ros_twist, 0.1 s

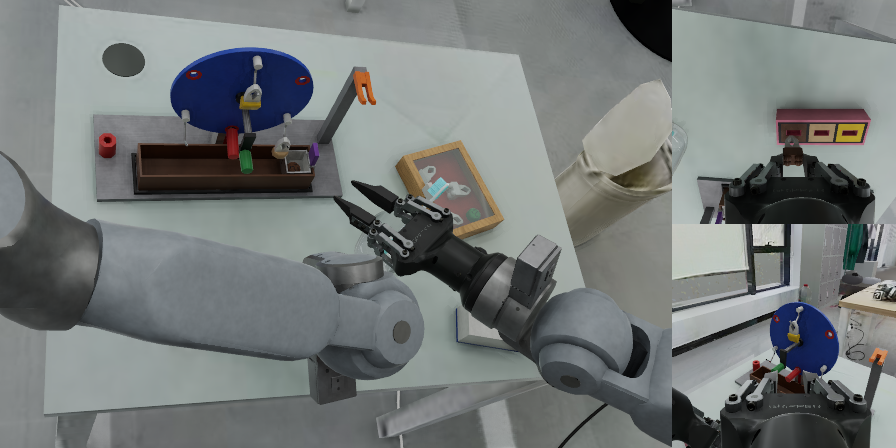R 503 -82 222, 72 60 -34, 64 -77 0, 30. L 450 1 82, 45 6 -89, -15 99 -1, 23. Camera 161 195 880, 40 -33 -86, -13 -94 31

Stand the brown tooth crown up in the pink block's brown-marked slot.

right_twist: {linear: {x: 0.000, y: 0.000, z: 0.000}, angular: {x: 0.00, y: 0.00, z: 0.00}}
right_gripper: {position: 0.030}
left_twist: {linear: {x: -0.003, y: 0.007, z: -0.013}, angular: {x: 0.08, y: -0.10, z: 0.02}}
left_gripper: {position: 0.009}
